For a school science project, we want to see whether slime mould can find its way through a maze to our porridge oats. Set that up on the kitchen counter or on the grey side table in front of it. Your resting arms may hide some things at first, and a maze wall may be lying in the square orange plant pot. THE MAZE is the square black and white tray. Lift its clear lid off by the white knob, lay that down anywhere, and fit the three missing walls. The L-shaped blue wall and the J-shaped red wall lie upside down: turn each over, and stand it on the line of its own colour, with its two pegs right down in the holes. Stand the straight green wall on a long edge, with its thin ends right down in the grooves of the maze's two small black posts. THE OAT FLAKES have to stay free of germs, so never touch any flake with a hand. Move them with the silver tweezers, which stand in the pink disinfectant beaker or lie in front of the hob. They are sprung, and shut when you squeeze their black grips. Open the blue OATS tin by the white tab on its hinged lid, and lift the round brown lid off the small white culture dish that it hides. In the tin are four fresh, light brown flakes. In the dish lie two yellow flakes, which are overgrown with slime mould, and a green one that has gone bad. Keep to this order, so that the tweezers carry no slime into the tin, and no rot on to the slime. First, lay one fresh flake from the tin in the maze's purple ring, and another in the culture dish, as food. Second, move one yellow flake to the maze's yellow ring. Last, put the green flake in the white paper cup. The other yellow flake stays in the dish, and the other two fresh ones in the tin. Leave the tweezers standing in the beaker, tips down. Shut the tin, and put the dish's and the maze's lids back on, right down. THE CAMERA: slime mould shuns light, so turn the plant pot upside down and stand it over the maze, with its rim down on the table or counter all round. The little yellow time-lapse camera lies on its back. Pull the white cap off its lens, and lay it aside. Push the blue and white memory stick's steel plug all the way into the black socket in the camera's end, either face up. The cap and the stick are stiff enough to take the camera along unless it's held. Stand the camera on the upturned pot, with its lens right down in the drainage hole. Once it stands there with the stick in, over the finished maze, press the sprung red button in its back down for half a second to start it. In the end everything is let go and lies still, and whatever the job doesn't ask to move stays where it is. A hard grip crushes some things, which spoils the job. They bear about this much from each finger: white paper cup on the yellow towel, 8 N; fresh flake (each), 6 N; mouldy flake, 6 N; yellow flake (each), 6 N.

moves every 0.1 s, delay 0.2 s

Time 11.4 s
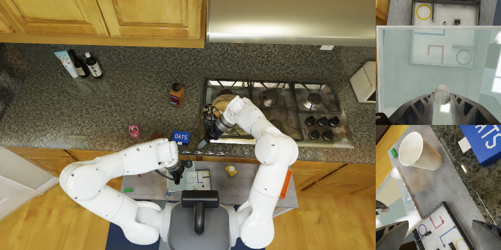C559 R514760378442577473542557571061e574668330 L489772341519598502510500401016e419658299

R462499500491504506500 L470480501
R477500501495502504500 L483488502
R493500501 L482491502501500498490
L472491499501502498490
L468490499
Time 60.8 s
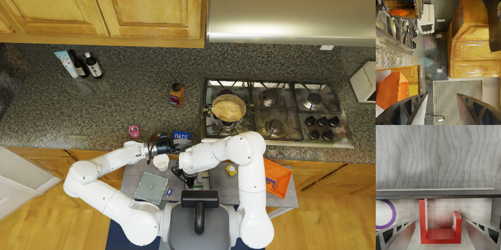C559 R501806345500600500498500600048e550670333 L504745375598493517494400495029e399697313

R500491500
R500482500
R499477500
R499477499
R514482499500501500500
R529488500500503499500e518483486
R538491500499505499500e521484485
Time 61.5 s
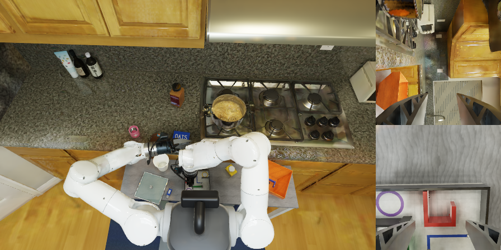C559 R502798345500600500498500600048e554665330 L504745375598493517494400495029e399697313

R527494500500504499500
R526494500500504499500
R531493499499504499500
R537492500499505499500
R525495499500504499500
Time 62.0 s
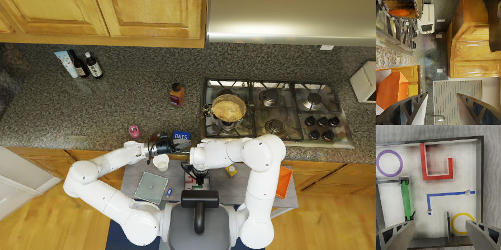C559 R518793346501600500505500600048e563659323 L504745375598493517494400495029e399697313

R525494499500504500500
R531493499500504499500
R537492500499506499500
R525494499499504499500
R526494500500504499500
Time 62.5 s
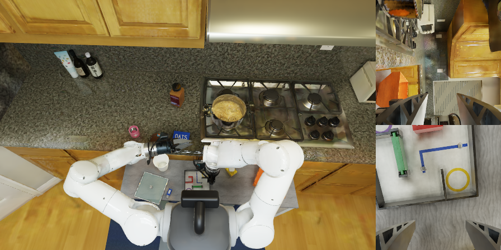C559 R531790346503600500512500599048e573656318 L504745375598493517494400495029e399697313

R531493499500504499500
R537492499499506499500
R524494499499504500500
R524494499500504500500e509495484
R530493499500504500500e510494481
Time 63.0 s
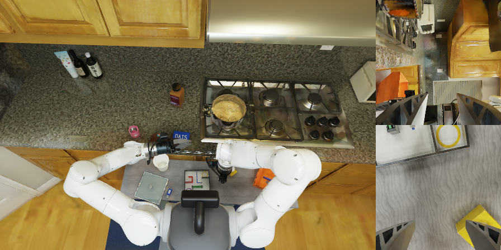C559 R547787346505600499519500598048e582654310 L504745375598493517494400495029e399697313

R537492499499506499500
R524495499499504499500
R524495500500504499500
R530492501500505500500
R536491500500506500500
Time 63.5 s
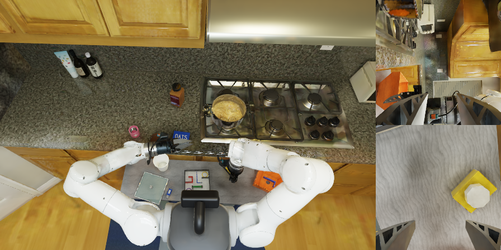C559 R561784346506600498525501597048e587652302 L504745375598493517494400495029e399697313

R524494501500504500500
R524495501500504499500
R530493501500504499500
R536491501500506499500
R524494500500505500500
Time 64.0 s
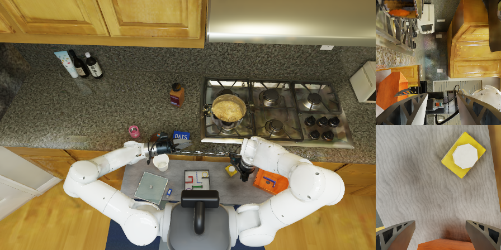C559 R576780346507600497532501595048e591652295 L504745375598493517494400495029e399697313

R524494501500504500500
R530493500500504500500
R534492502500505499500e498497491
R524494501500504500500e496497496
R521495501500503499500
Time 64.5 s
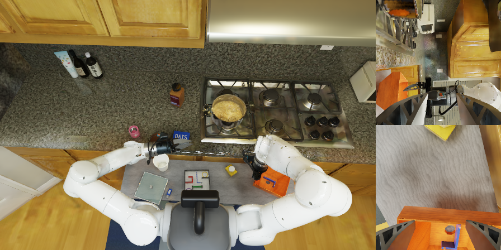C559 R589777346508600496538501593049e593651290 L504745375598493517494400495029e399697313

R520495500500503499500
R518495500500503499500
R514496500
R511497500500502500500
R509498501
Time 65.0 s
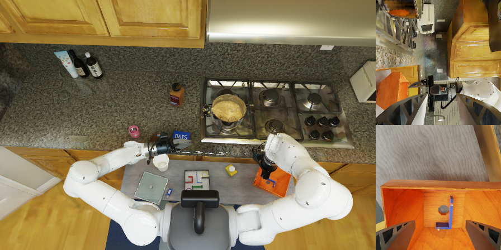C559 R599775346509599495542500591049e592651289 L504745375598493517494400495029e399697313

R508498501
R507498500500501500500
R507498500
R507498500500502500500
R504499500
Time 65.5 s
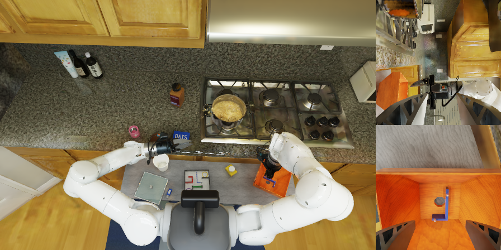C559 R604774347510599495544500590049e593651288 L504745375598493517494400495029e399697313

hold
hold
hold
hold
R508511501506500505473
R516522502511500509473
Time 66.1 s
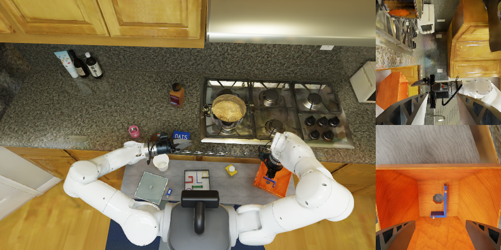C559 R605774347509599495545500589049e594652288 L504745375598493517494400495029e399697313

R513533497508501508484
R506537496505501505500
R502535497503500504500
R500532496
R499528498e508511517
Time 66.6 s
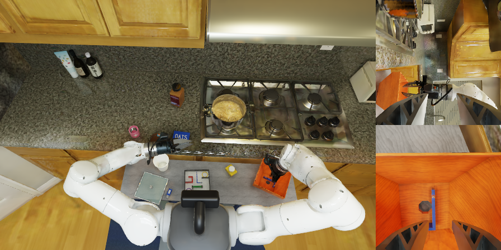C559 R611786348500600509546492588022e603657285 L504745375598493517494400495029e399697313

R499524498e506509517
R499519499
R498515500
R499510501
R499508501
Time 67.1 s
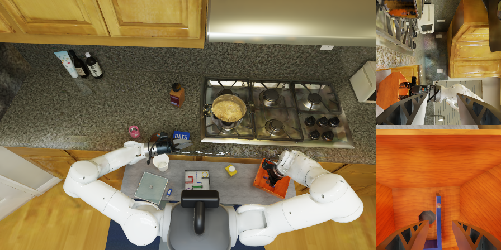C559 R611798347499600509546493588022e608663290 L504745375598493517494400495029e399697313

R500508501
R500508500
R500508500
R499508501
R499507501
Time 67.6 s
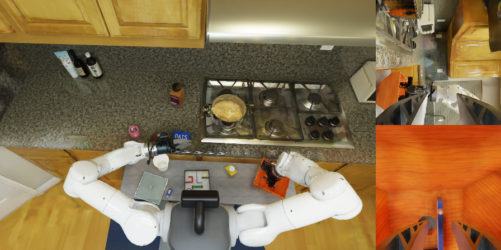C559 R611803347498600509546493588022e610665292 L504745375598493517494400495029e399697313

R500504501
hold
hold
hold
hold
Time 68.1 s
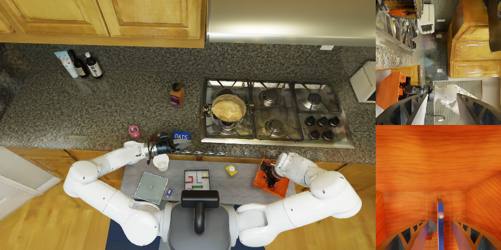C559 R611805347498600509546493588022e611667293 L504745375598493517494400495029e399697313

R499500500500500500478
R499500500500500500478
R500500500500500500491
hold
hold
hold
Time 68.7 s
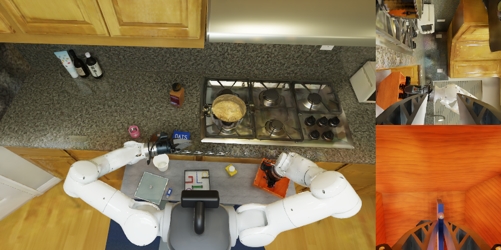C559 R611805347499600509546493588004e610666293 L504745375598493517494400495029e399697313

R499485500
R500470500
R501476502
R502476501
R499469498
R501476501
R501476501e485486492
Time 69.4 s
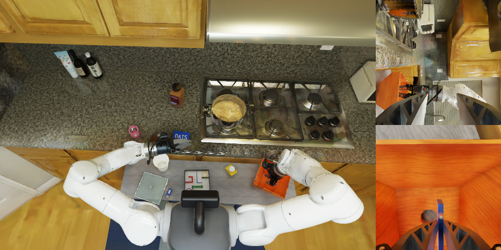C559 R611793347498600508546494588004e606661288 L504745375598493517494400495029e399697313

R500470499e481484489
R503476501
R503476501
R501469500
R502476503
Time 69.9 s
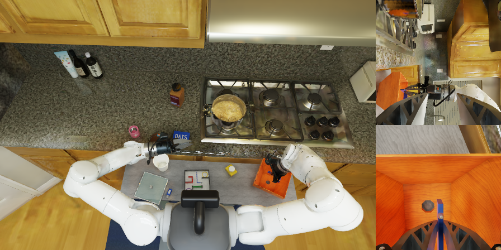C559 R610781347498600508546493589004e599654283 L504745375598493517494400495029e399697313

R488486508498504505497
R472490510494508512497
R481492511497505508497
R481493510497505509497
R471491510494508513497
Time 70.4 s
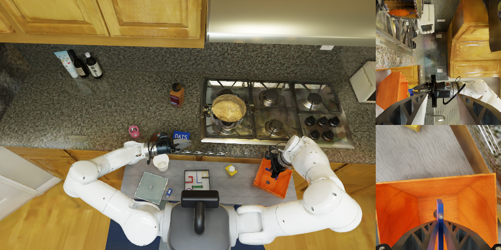C559 R604772349489599504552502585004e597653283 L504745375598493517494400495029e399697313

R480493510496506509497e500502514
R480493510496506508497e499502514
R473491510494508511497
R480493509497505508497
R480494509496506509497
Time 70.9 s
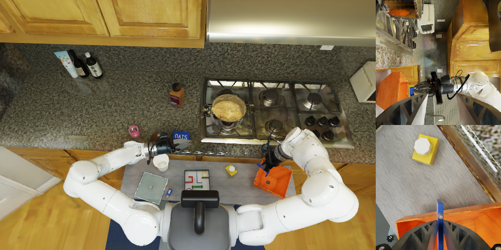C559 R592769353471596498560520577004e599655289 L504745375598493517494400495029e399697313

R471491511494509513497
R479494509496506509497
R480494509496505509497
R471491511495508512497
R479493509496506509497
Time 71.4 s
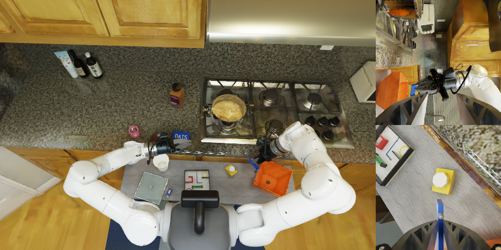C559 R580765357454589495564536568004e601658295 L504745375598493517494400495029e399697313

R479493508496505509497
R472491511495508512497
R479494508496506509497
R479494507495506509497
R471490510494508513497
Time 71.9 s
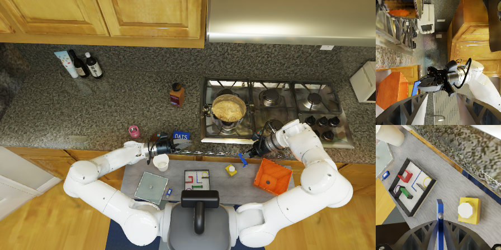C559 R567761362438578495563554556004e603662299 L504745375598493517494400495029e399697313

R479493507496505509497
R480494508496506509497
R471491512495508513497
R479494507496505509497
R479494507495506509497
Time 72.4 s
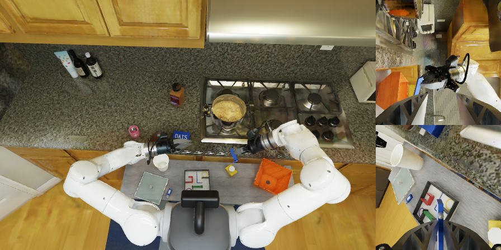C559 R553757368422562499556571542004e605666303 L504745375598493517494400495029e399697313

R471491510494508512497
R479495505496505509497
R478494505496505509497
R471491510494508513497
R478494505495505509497
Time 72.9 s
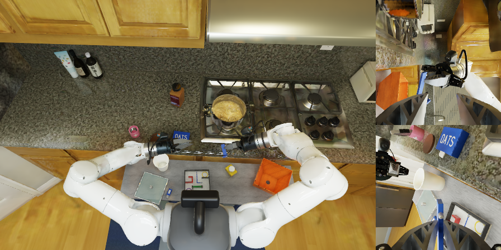C559 R544753372413550503548582531004e607669306 L504745375598493517494400495029e399697313

R478495505495505509497
R471490510494508512497
R478495505495505509497
R480495504496505508497
R477493508496507510497
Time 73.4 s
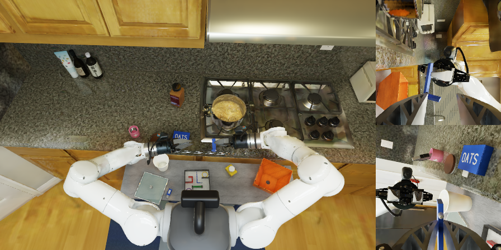C559 R531749376406533510535592518004e607672310 L504745375598493517494400495029e399697313

R477494505496505510497
R487497502497502505497
R489497502498502504497
R488496504498503505497
R488498502498503505497
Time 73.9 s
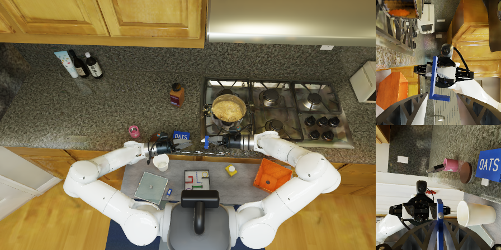C559 R523746380404521517523597510004e607675313 L504745375598493517494400495029e399697313

R490498502498502503497
R491498501498501503497
R492498501499501503497e504506501
R492498501499502503497e506507499
R493496503499502503497
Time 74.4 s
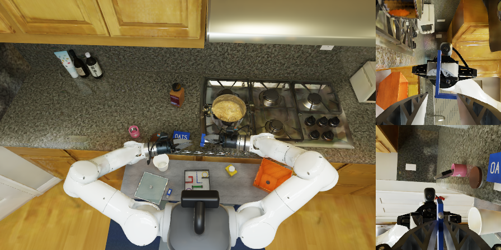C559 R517745381403515521516599506004e607676315 L504745375598493517494400495029e399697313

R494497501499501502497
R497499500
hold
hold
hold
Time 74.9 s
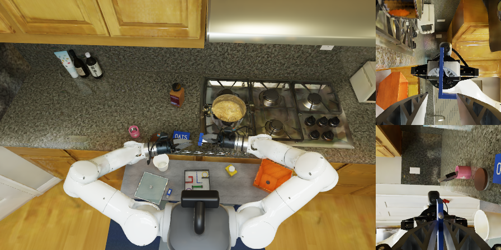C559 R516744382403512523513599504004e608678315 L504745375598493517494400495029e399697313

L507499502502499501500
L513498504503498502500
L514496502503499502500
L511497501
L510498502
L509499501
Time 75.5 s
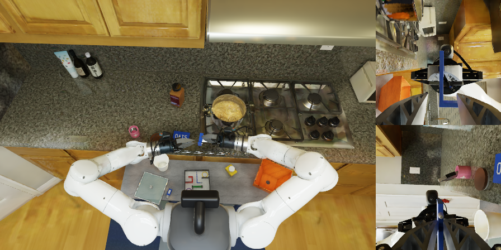C559 R515744382403512523513599504004e608678315 L508744377598495519496400491029e400696314

L506500500
L506500500
L507500501
L508500501
L507500501
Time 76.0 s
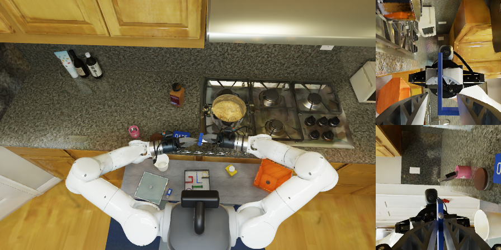C559 R515744382403512523513599504004e608678315 L512744377598495519496400491029e401695316

L504500500
hold
hold
hold
L501500500500500500471
L501500500500500500471
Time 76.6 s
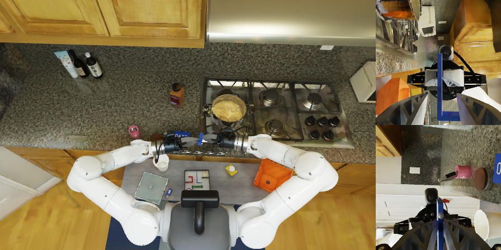C559 R515744382403512523513599504004e608678315 L514744377598495518496400491029e402695317

L500500500500500500484
hold
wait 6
R500501500500500500527
R500501500500500500527
R500500500500500501520
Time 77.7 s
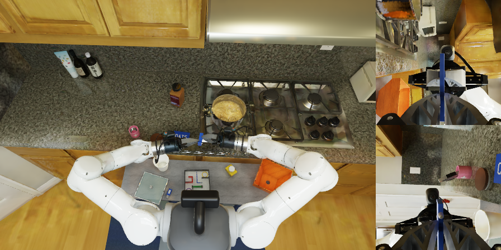C559 R515744382403512523513599504007e608678315 L514744378598495519496400491004e402695317

hold
hold
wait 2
R510498499 L496501499
R520497496 L493501498
R526497496 L490501499
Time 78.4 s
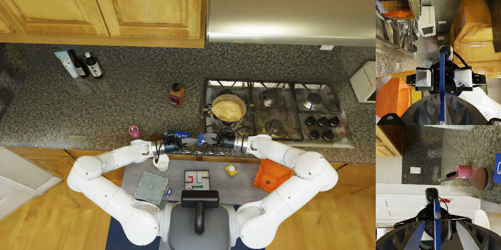C559 R516744382403511522513599504030e609678314 L514744377598495518496400491004e402695317

R525497496 L490500499
R522501498504497494500 L494508496500499507497
R519505499508492489500e502498494 L498516492500498514497
R518504501509490487500e499497498 L501516488501498516497
R517503502510491488500 L501516489501498516497
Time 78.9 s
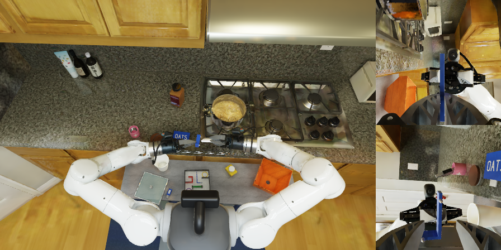C559 R526745379403516519518598508030e612678309 L510747376598502519504400491004e400694313

R516503502510491488500 L501516489500498516497e493492478
R516504501510490487500 L501517489501498516497e494493479
R516504501510490487500 L502515488501498515497
R516504501510490487500 L502516488501497516497
R516504501510490487500 L501517488501498517497
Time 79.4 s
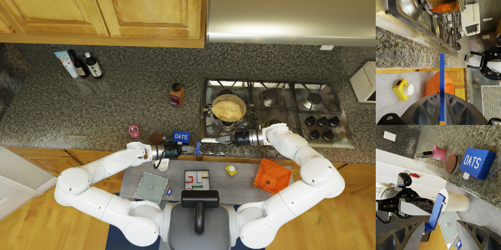C559 R535748378407536506536588529030e611676309 L510757370592531523534406491004e397688303

R516503501510490487500 L502518487500499517497
R516503501510490487500 L502518488500498516497
R516504501510490487500 L502518487501498516497e509485501
R516504501510490488500 L502518487501499517497e510487504
R516504500509490488500 L503517487501499517497
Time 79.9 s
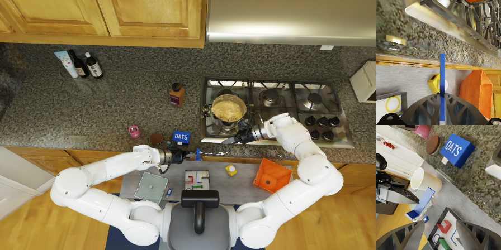C559 R544751378418557498548571551030e607671310 L510767365577557528561421493004e402678301

R516504500509490487500 L503517488501499517497
R516504500510490487500 L503518486500499517497
R516504500510490487500 L503518487500499516497e517494521
R516505499509490487500 L503519486500499516497e501519529
R516505499509490487500 L505518486500499516497
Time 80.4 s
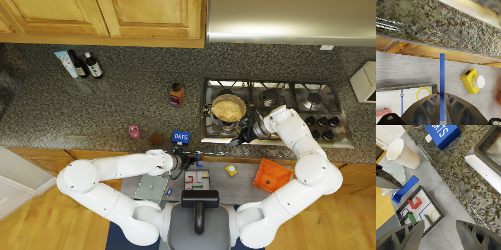C559 R553754378436577496551547573030e602666308 L510778359552579531584446495004e411671309

R516506499509490487500 L507516486500499515497
R516506498509490487500 L508516486500499515497e520529546
R516506498509489487500 L508517486500499515497
R515505498509490488500 L508516488500500513497
R512504498507492490500 L506514490500500512497e535515532
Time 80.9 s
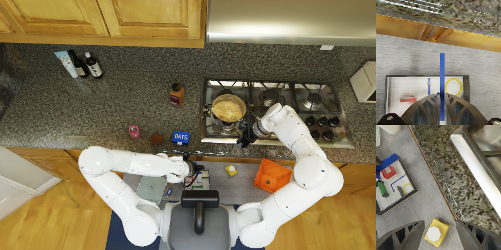C559 R561757378454589499545524586030e599661305 L509787354527590534596472499004e417680325

R510503497505494492500 L503511493500499510497e529516525
R506502498503497495500 L505506495499499504497
R504502498503497496500 L503505497500499504497
R505502499503497496500 L501506497500499505497e514516513
R506502499503497496500 L502507496500500506497e514522514
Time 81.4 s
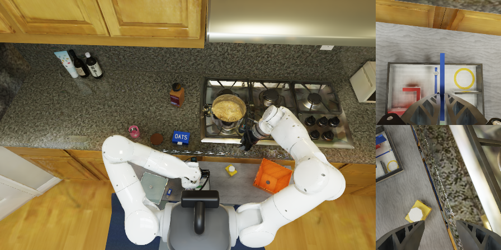C559 R566758377468595505536508593030e597657301 L510792350510593534599490500004e432687339

R507502499503497495500 L503507495499499505497
R506503498503496495500 L503507496500499505497
R505502498502496496500 L501506497500499504497e514515509
R503501498 L500504498e505515506
L502502498
